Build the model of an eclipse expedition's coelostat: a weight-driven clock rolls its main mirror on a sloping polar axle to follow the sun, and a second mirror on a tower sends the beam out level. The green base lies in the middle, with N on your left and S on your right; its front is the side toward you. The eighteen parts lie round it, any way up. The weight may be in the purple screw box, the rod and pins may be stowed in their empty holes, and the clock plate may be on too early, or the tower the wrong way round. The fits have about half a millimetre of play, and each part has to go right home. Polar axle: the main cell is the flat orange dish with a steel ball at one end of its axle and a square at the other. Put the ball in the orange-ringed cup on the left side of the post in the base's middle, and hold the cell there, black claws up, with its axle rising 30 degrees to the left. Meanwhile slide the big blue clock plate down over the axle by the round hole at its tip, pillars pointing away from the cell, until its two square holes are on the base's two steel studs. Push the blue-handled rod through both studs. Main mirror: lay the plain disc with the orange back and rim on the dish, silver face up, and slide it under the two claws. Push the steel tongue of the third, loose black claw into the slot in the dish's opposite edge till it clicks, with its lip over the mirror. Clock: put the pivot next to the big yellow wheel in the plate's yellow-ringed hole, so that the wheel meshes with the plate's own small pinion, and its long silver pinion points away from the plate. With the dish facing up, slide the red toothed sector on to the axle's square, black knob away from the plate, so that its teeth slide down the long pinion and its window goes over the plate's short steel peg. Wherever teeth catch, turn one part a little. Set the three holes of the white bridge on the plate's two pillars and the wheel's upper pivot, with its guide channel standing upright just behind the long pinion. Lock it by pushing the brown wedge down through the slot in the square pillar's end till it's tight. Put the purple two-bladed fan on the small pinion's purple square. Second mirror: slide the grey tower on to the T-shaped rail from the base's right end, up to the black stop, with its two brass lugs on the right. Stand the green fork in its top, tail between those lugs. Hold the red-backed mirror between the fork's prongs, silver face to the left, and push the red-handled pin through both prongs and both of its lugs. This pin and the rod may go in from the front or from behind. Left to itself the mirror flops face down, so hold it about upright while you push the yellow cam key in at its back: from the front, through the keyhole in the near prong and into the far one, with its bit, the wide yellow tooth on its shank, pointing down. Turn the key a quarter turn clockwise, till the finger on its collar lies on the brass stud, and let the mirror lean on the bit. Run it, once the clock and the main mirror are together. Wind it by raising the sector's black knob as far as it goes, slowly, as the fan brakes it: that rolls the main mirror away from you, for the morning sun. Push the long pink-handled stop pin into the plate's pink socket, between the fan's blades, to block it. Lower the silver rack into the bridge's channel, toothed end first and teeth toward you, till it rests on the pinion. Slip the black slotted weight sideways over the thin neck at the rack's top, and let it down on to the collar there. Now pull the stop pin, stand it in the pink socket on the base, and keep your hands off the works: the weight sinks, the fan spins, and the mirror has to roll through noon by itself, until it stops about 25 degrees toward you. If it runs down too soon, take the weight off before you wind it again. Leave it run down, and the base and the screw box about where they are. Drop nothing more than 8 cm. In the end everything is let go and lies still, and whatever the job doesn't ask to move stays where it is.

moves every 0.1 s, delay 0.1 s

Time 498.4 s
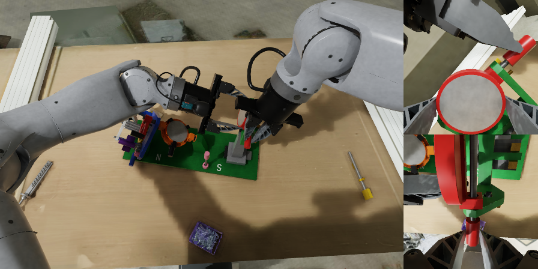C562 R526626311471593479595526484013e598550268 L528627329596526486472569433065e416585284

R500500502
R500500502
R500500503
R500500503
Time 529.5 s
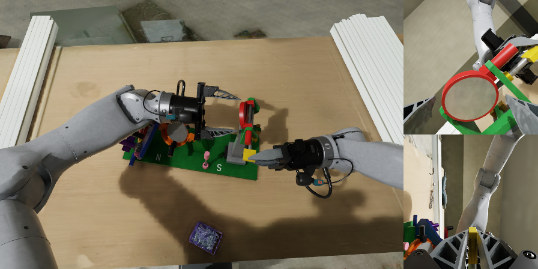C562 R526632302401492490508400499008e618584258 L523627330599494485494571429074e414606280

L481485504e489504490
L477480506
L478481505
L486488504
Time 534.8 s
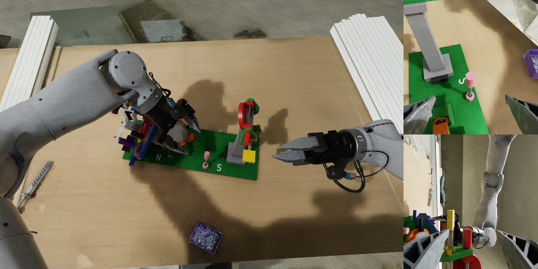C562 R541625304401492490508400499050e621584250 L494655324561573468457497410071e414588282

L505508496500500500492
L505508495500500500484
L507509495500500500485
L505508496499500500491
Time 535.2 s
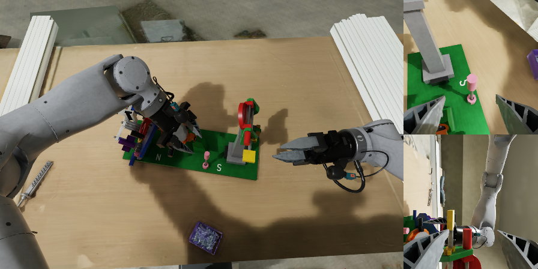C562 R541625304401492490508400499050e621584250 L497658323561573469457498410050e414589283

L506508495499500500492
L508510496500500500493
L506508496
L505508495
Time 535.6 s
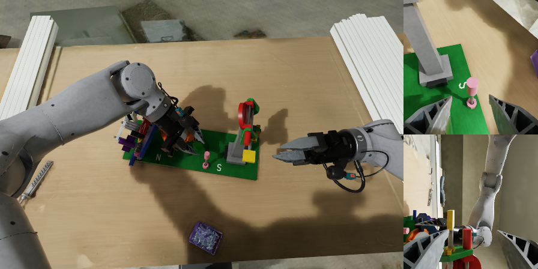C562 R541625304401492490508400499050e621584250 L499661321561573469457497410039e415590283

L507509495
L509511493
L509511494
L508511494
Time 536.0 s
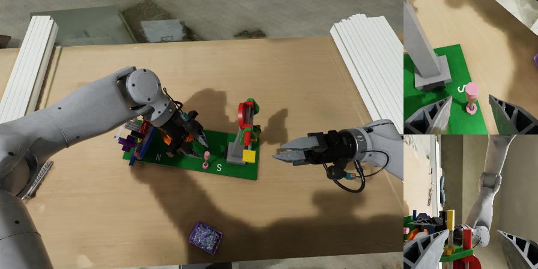C562 R541625304401492490508400499050e621584250 L502664320561573469457498410039e416592284

L508511494
L505507496499500499461
L502503498499500499461
L500501500500500500475e501496501
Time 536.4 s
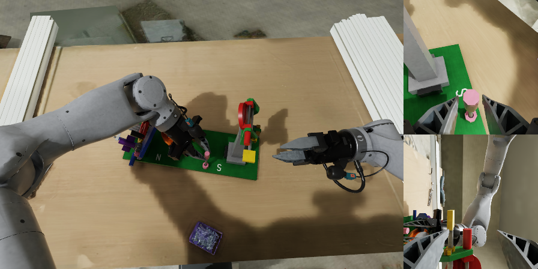C562 R541625304401492490508400499050e621584250 L504668318561572469457497410019e417593284

L500500500500500500487e501495501
L500500500500500500487
L500500500500500500487
L501493500
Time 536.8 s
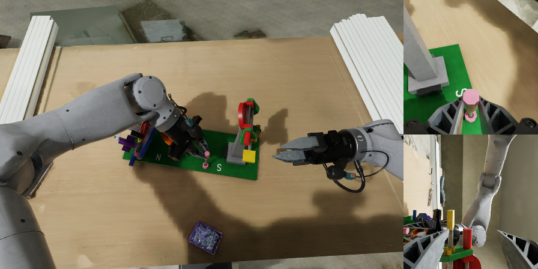C562 R541625304401492490508400499050e621584250 L504668318562572468457497410013e417592285

L501485500
L501480500
L501479501
L501479501
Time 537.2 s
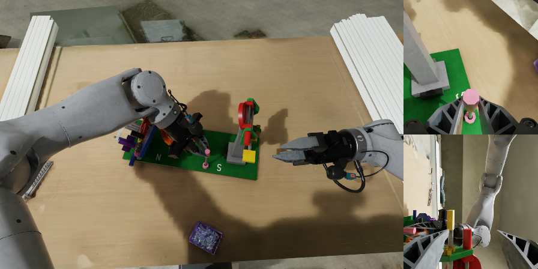C562 R541625304401492490508400499050e621584250 L505663318561572468457497410013e417590284

L501479501
L501466501
L500452501
L501444503
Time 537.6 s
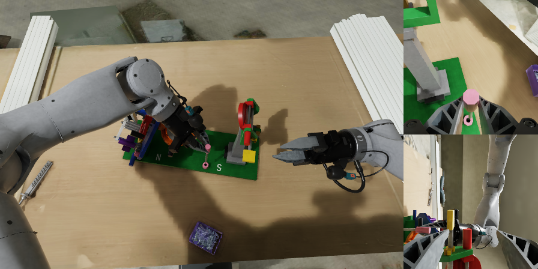C562 R541625304401492490508400499050e621584250 L505652318561572468457496410013e415585283

L501444502
L501445502
L500445502
L500445503
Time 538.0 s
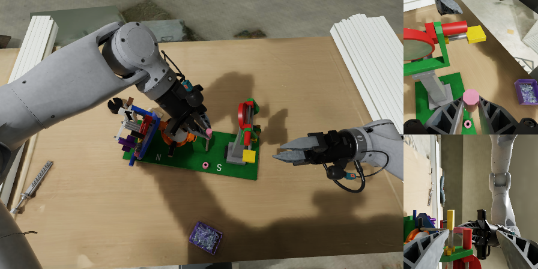C562 R541625304401492490508400499050e621584250 L505631318561572467457496410013e415577282

L501445502
L501466502e504480497
L501487502e502489498
hold
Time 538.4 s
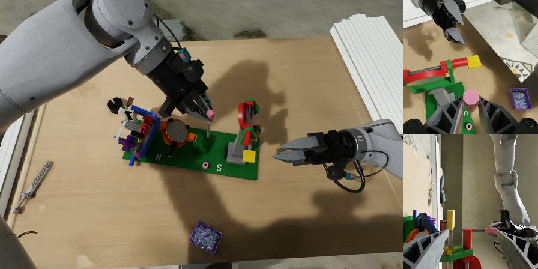C562 R541625304401492490508400499050e621584250 L505614318562572468457497410013e415569280

hold
hold
L496500502500498500490e498499498
L485499510500493501490e492497493
L468496520500486502490e484494485
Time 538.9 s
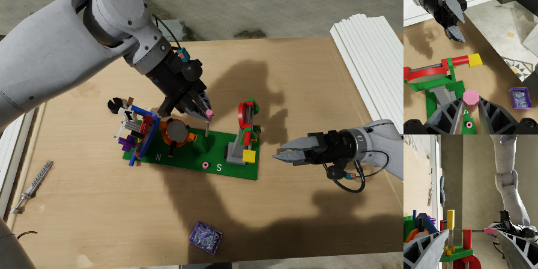C562 R541625304401492490508400499050e621584250 L504614319562573470459497409013e414568279

L450493528500480502490e476492476
L432491533500474502490e470491467
L417490534499468500490e465494458
L405489529499464497490e463499451
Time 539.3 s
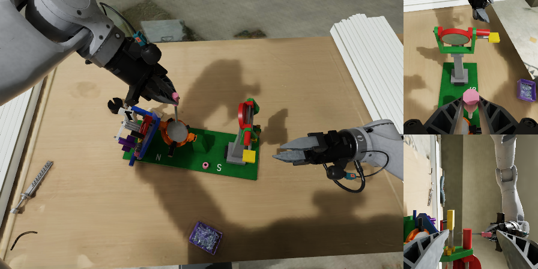C562 R541625304401492490508400499050e621584250 L482612330566574489488495401013e405566269

L397492521498462495490e463505445
L393497511496461491490e466514442
L395504500494461487490e470524440
L402515490493462483490e474535441
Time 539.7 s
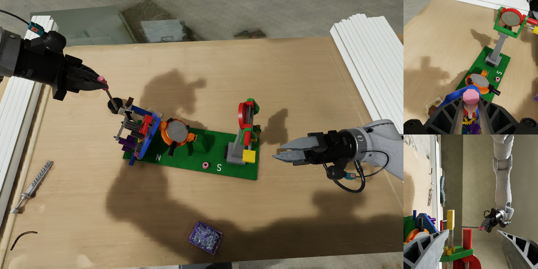C562 R541625304401492490508400499050e621584250 L442610338569569522540489409013e392569248

L417527483492465479490e481544445
L435539479491470476490e488552452
L456547479491475473490e495558461
L477553482490479472490e502560469
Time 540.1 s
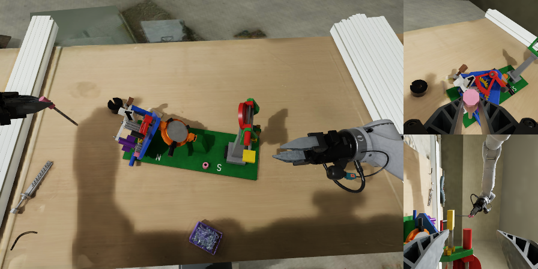C562 R541625304401492490508400499050e621584250 L411622332571552547569462438013e385587228

L498555486489485473490e508562479
L519546494491490473490e512559490
L530539499492494475490e515552496
L536534500493497479490e516544501
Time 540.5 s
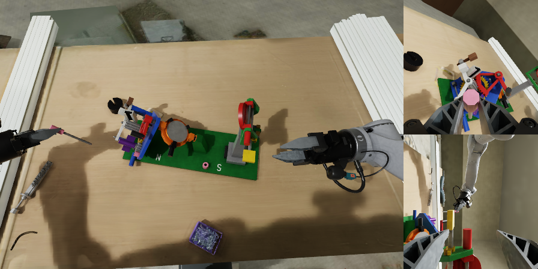C562 R541625304401492490508400499050e621584250 L411643327576533555559430460013e387609220

L535524503495499483490e515535504
L530516503497501487490e512526505
L520508503499501492490e508516505
L508502501499500496490e503506502
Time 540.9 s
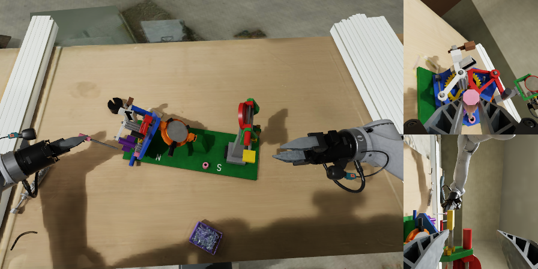C562 R541625304401492490508400499050e621584250 L423653328581520554544417466013e392622221

L502500500
hold
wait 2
R500480500
R500460500
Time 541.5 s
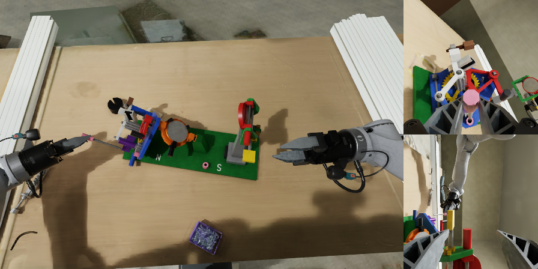C562 R541625304401493490507400500050e621583249 L424653328582519554542415467013e393623221

R500446501
R500445501503500501500
R500463501503499500500
R500484500503499498500e495480501
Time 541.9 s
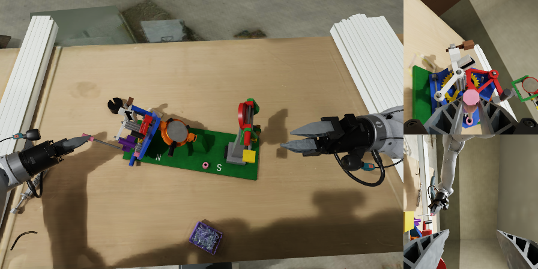C562 R541607304401491491509400501050e622576244 L424653328582519554542415467013e393623221

Re498492502
hold
hold
hold
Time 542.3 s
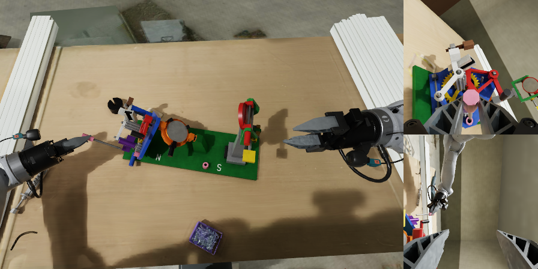C562 R541605304401492490508400500050e621572245 L424653328582519554542415467013e393623221

R497497500500500501500e499499501
R491492499501499503500e498495504
R481485498501498505500e495490509
R472479497500497507500e492486514
R463477494500497508500e488483519
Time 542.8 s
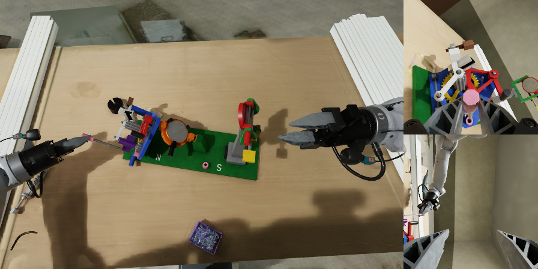C562 R536600304402486489514401498050e619569247 L424653328582519554542415467013e393623221

R456476492498497509500e485481523
R450476489495496510500e481481528
R445478488493496510500e478483532
R442483485490496510500e474486535
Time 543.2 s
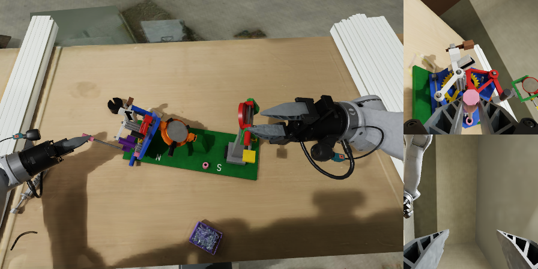C562 R519588303405470488530405502050e613563256 L424653328582519554542415467013e393623221

R441488482487496509500e472490537
R442495480485497507500e470494537
R445500479483498506500e469497536
R449505477482498504500e469501534
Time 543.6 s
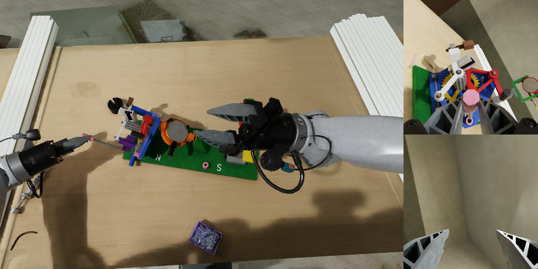C562 R496582298411456494543411518050e603559270 L424653328582519554542415467013e393623221

R455509475483497501500e471504530
R462510476484497500500e474505525
R469510478486498499500e477506520
R477510481489498498500e483505515
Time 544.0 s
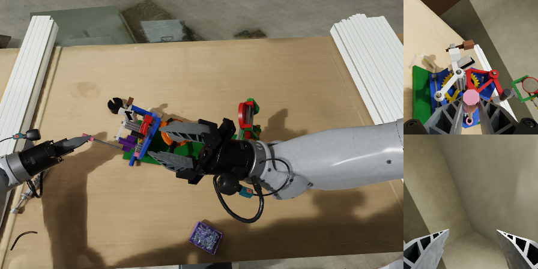C562 R480585291412453504545419538050e592560280 L424653328582519554542415467013e393623221

R487506487494498499500e490504509
R494503494e496502504
R498501499
hold
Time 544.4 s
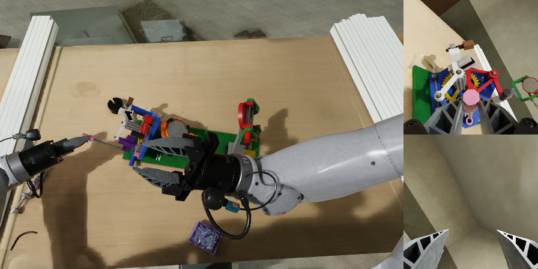C562 R475587286411455506543422545050e588561284 L424653328582519554542415467013e393623221

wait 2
R499501503499501500500e499501501
R496506512497504499500e496504504
R491514523494508498500e492508509
R488523532491512496500e487514513
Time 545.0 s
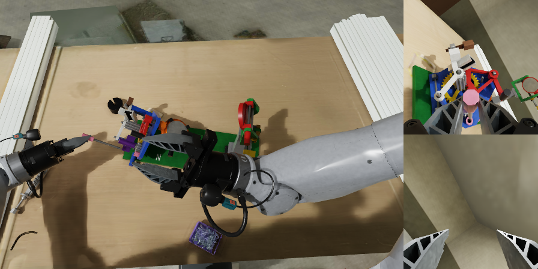C562 R474588290411455512545423545050e587562285 L424653328582519554542415467013e393623221

R485533537489514495500e483518516
R484541539488515494500e480523518
R484549539486517492500e477527518
R485556535484517491500e476529517
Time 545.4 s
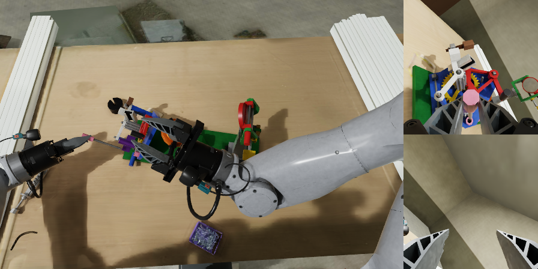C562 R469602307414467538549427547050e580569291 L424653328582519554542415467013e393623221

R486560529484516490500e476531515
R488562522484514489500e476532513
R490561514484513490500e478531510
R491556507485511490500e479529507
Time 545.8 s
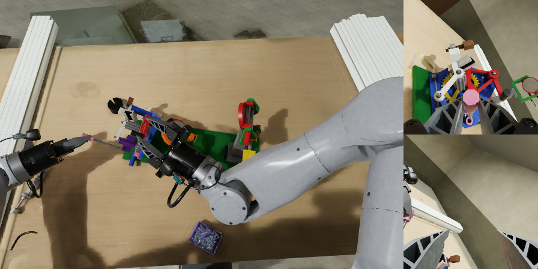C562 R465626320423491563550430551050e572580297 L424653328582519554542415467013e393623221

R492548501487508492500e483525505
R494536498491505494500e487519503
R496522497494503496500e492512501
R498508498497501498500e496505501
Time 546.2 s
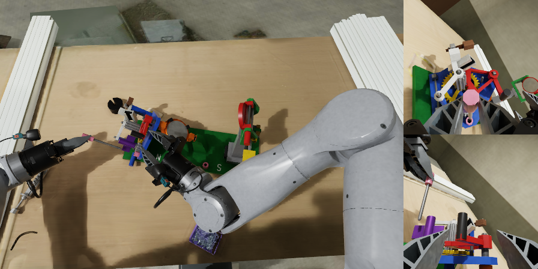C562 R463645321431511572549434557050e566589299 L424653328582519554542415467013e393623221

hold
hold
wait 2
R497500504500501499491
R494500507499502499491
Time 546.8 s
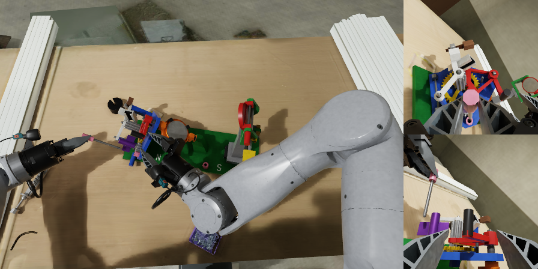C562 R463645321432512572548434557048e565590299 L424653328582519554542415467013e393623221

R492499508499502499495
R493499505499502499500
R494500505
R494500505499501499500
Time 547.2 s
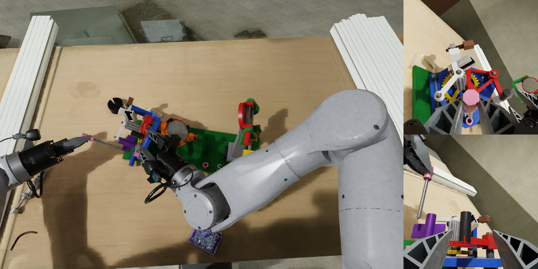C562 R460645324434514574549434557042e563590299 L424653328582519554542415467013e393623221

R495501505
R495499504e500505500
R496500504500501499500e501506500
R498501505
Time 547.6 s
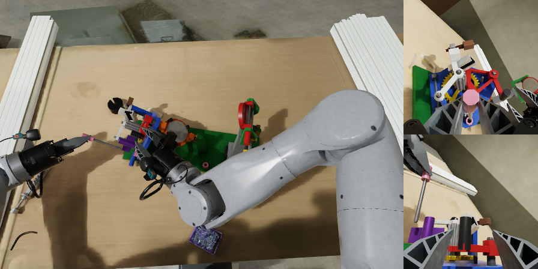C562 R458645326435516574548433557042e562590299 L424653328582519554542415467013e393623221

R497502504
R497502503
R496502502
R497501503
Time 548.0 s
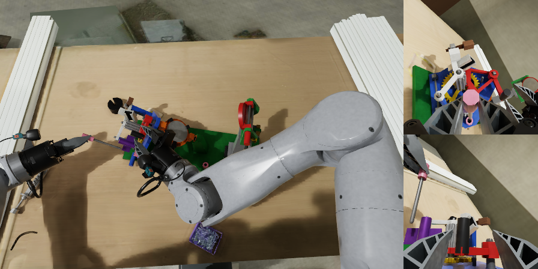C562 R457645328435516575549433556042e562591299 L424653328582519554542415467013e393623221

R497501503
R498501502
R498501501
R497502502
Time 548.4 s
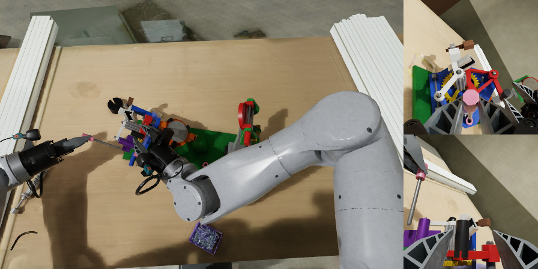C562 R456645329435516575549433556042e561591299 L424653328582519554542415467013e393623221

R497502503
R497501502
R497501502
R497501502
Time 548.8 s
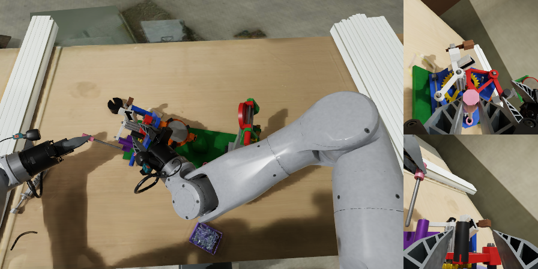C562 R455645330435516575549433556042e560592299 L424653328582519554542415467013e393623221

R498502502
R498501502
R498501501
hold
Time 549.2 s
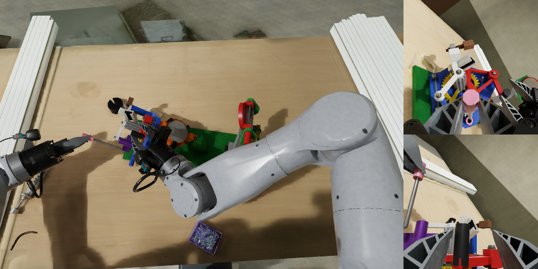C562 R455646330435516575549433556042e560592299 L424653328582519554542415467013e393623221

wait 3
R501500501
R502499502
R502498502
R502497502
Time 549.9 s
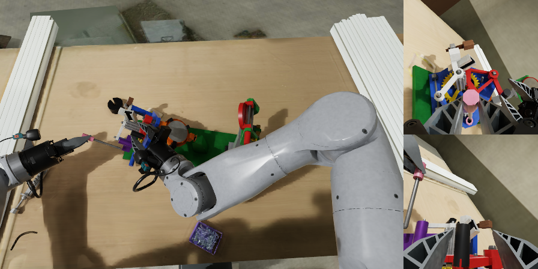C562 R455646331435516575549434557042e560592299 L424653328582519554542415467013e393623221

R502497502
R502497502
R502497501
R502497501
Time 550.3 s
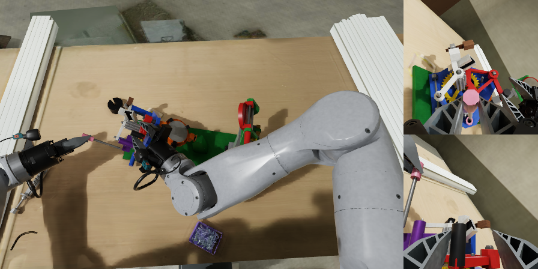C562 R455645331435516575549434557042e561591299 L424653328582519554542415467013e393623221

R502496501
R502496501
R502496501
R502496501
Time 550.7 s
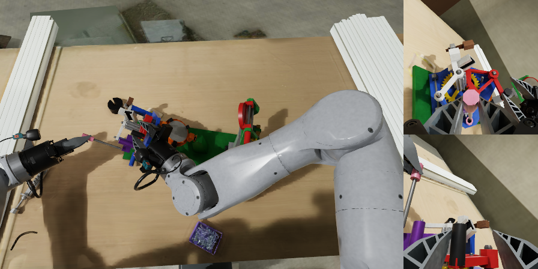C562 R456644331435516574549434557042e561591299 L424653328582519554542415467013e393623221

R503495502
R503495502
R503495502
R503495502
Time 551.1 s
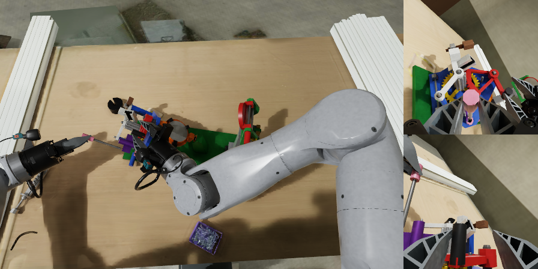C562 R456644331435517574548434557042e562590299 L424653328582519554542415467013e393623221

R503494503
R503494503
R503494504
R503494504
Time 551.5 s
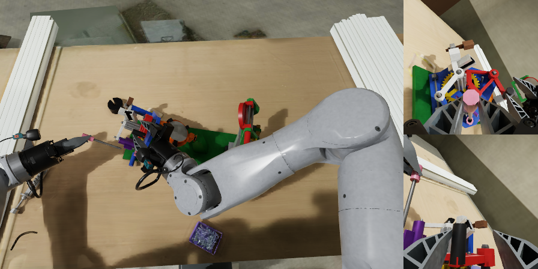C562 R457643330435517574548434558042e563589299 L424653328582519554542415467013e393623221

R503493504
R503493504
R503493505
R504493505
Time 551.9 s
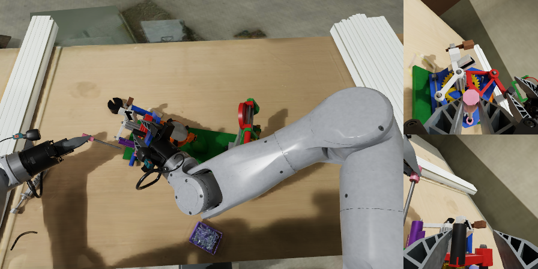C562 R457642330435517574548434558042e563588299 L424653328582519554542415467013e393623221

R504493505
R504492506
R504492506
R504493506
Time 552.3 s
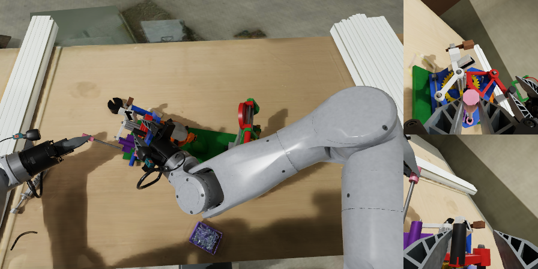C562 R457642330434518573548434558043e564588299 L424653328582519554542415467013e393623221

R503494506
R503495506
R503495505
R503496505
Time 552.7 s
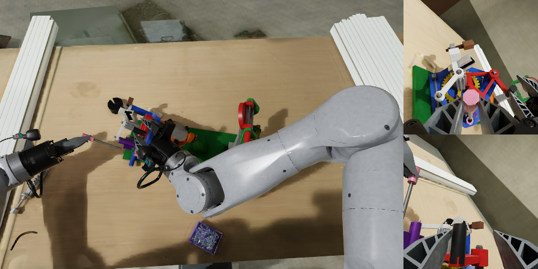C562 R458641331434517574548434558043e564587299 L424653328582519554542415467013e393623221

R503496505
R503496505
R503496505
R503496505
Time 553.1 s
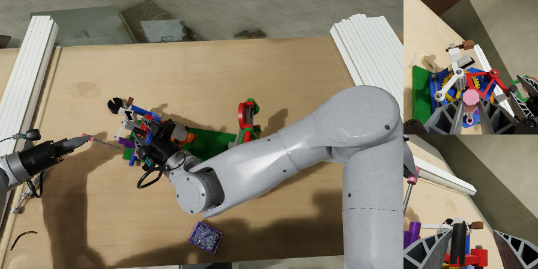C562 R458641331435517574548434558043e564587299 L424653328582519554542415467013e393623221

R502497505
R502497505
R502497505
R502497504
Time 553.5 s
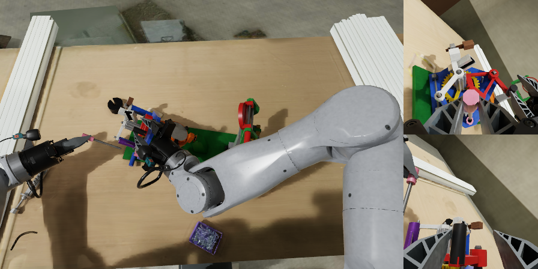C562 R458641331435517574548434558043e564587299 L424653328582519554542415467013e393623221

R502497504
R502498504
R502498504
R502498504
